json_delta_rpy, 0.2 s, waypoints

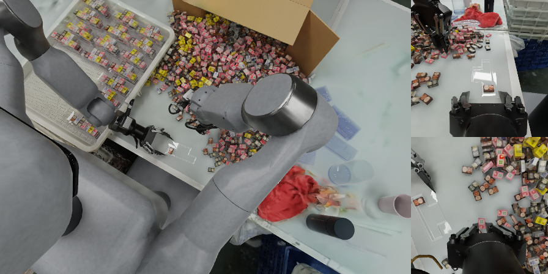R 370 -67 41, -1 -1 -100, 98 -21 -1, 15. L 240 35 9, 12 -76 -64, -99 -15 -1, 66. Camera 142 -197 1007, 20 12 -97, 51 -86 0

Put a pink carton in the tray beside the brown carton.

{"right": {"position": {"x": -29.2, "y": 14.2, "z": 12.4}, "rotation": {"roll": -2.6, "pitch": 1.9, "yaw": -14.2}, "grip": 0.12}, "left": {"position": {"x": -0.4, "y": -0.1, "z": 0.0}, "grip": 0.70}}
